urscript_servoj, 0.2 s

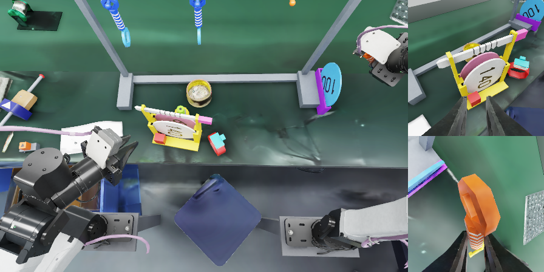R joints -18 99 83 -40 -5 -73, 433 -432 188, 56 -9 -82, 68 -52 52, 16. L joints -18 22 21 -26 19 10, 202 191 188, 71 -56 -43, -62 -78 -1, 20. Camera 55 3 715, 30 2 -95, 2 -100 -2
servoj([-0.3079, 1.7265, 1.4471, -0.6920, -0.0793, -1.2771]) # right
rq_move(209) # right
servoj([-0.3060, 0.3873, 0.3729, -0.4580, 0.3276, 0.1685]) # left
rq_move(199) # left

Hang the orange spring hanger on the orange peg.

servoj([-0.2639, 1.5569, 1.3705, -0.7091, -0.2832, -1.1115]) # right
rq_move(255) # right
